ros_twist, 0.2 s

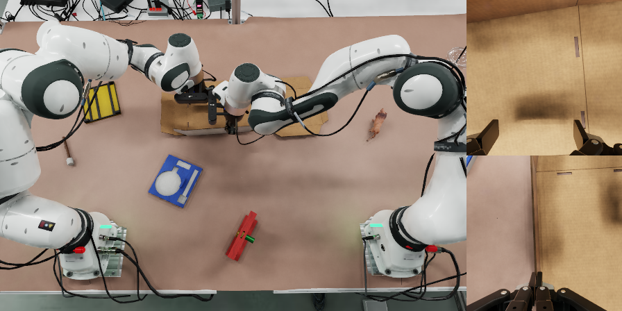R 390 46 48, -1 21 -98, 100 3 0, 4. L 521 160 22, -2 -6 -100, 5 100 -6, 89. Camera -91 14 1037, 34 1 -94, 0 -100 -1

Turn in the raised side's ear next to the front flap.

right_twist: {linear: {x: 0.000, y: 0.000, z: 0.000}, angular: {x: 0.00, y: 0.00, z: 0.00}}
right_gripper: {position: 0.000}
left_twist: {linear: {x: -0.097, y: 0.060, z: 0.079}, angular: {x: -0.39, y: 0.09, z: 0.58}}
left_gripper: {position: 0.089}
